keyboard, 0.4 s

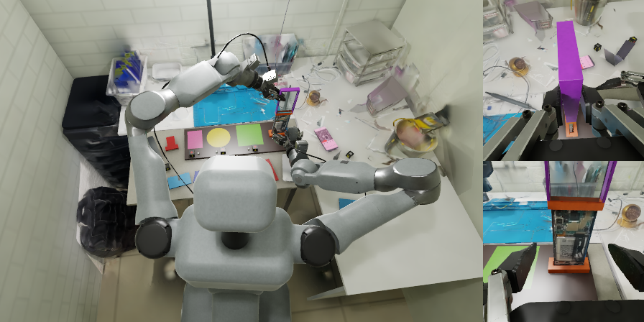R 203 991 743, -10 37 93, 99 -1 11, 87. L 185 868 807, 76 64 9, 11 0 -99, 18. Camera 1140, 1 87 50, 100 -1 0

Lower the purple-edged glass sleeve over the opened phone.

L> a3 f53 s1 l1 x18
